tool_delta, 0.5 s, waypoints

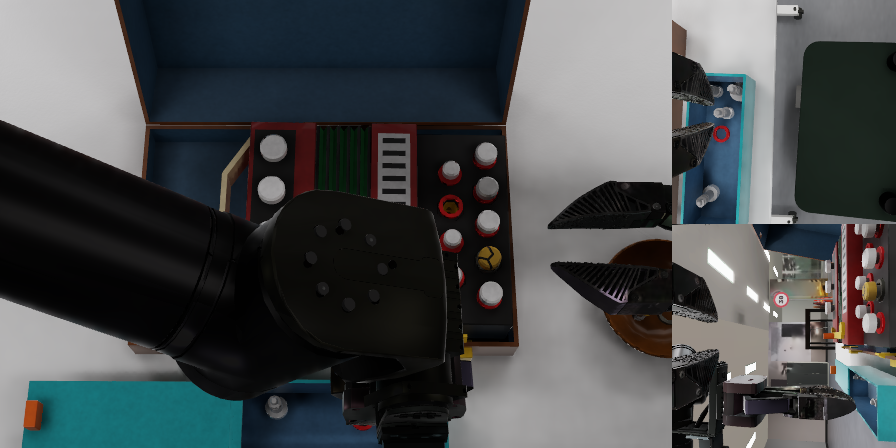R 150 644 231, -100 1 2, -2 0 -100, 26. L 38 790 144, 1 100 0, -100 1 -4, 18. Camera 861, -1 93 36, 100 1 0

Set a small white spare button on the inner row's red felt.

R500500500500500500499 L500499529500500500499
